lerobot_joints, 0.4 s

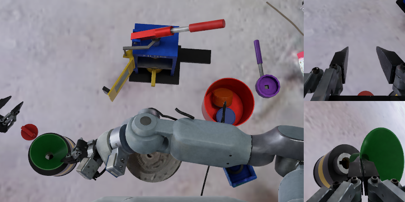R joints -31 73 -54 99 -28 1 -39, 169 275 252, -19 80 -57, 50 58 64, 3. L joints 65 0 34 -93 -72 -28 7, 349 438 210, 70 -33 -64, -42 -91 2, 40. Camera 127 26 1329, 19 0 -98, 0 -100 0
{"right_j1.pos": -31.3, "right_j2.pos": 73.1, "right_j3.pos": -54.0, "right_j4.pos": 99.5, "right_j5.pos": -27.7, "right_j6.pos": 0.6, "right_j7.pos": -38.6, "right_grip.pos": 3, "left_j1.pos": 64.8, "left_j2.pos": 0.2, "left_j3.pos": 34.4, "left_j4.pos": -93.4, "left_j5.pos": -71.5, "left_j6.pos": -28.1, "left_j7.pos": 7.5, "left_grip.pos": 40}

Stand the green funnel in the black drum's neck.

{"right_j1.pos": -31.5, "right_j2.pos": 73.4, "right_j3.pos": -54.5, "right_j4.pos": 98.5, "right_j5.pos": -27.9, "right_j6.pos": 1.2, "right_j7.pos": -38.3, "right_grip.pos": 0, "left_j1.pos": 64.6, "left_j2.pos": 0.3, "left_j3.pos": 34.3, "left_j4.pos": -93.5, "left_j5.pos": -71.1, "left_j6.pos": -27.4, "left_j7.pos": 7.2, "left_grip.pos": 39}
